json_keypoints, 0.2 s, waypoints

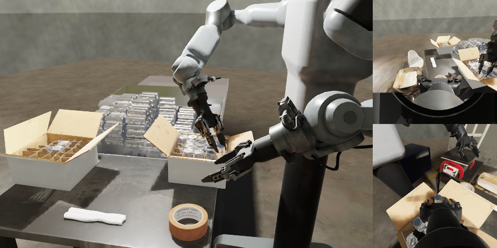R 279 60 134, -45 51 -73, 74 67 1, 32. L 300 328 206, 79 -23 -56, -29 -96 -1, 89. Camera 283 920 553, 12 -92 -36, -99 -12 0
{"right": {"points": [333.5, -1.6, 221.7, 259.8, 42.5, 133.9, 298.8, 77.6, 134.4]}, "left": {"points": [204.9, 355.9, 273.0, 284.5, 275.6, 205.0, 315.9, 380.4, 206.1]}}

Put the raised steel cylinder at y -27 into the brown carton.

{"right": {"points": [333.5, -1.5, 213.8, 271.9, 53.3, 126.1, 286.8, 66.7, 126.3]}}
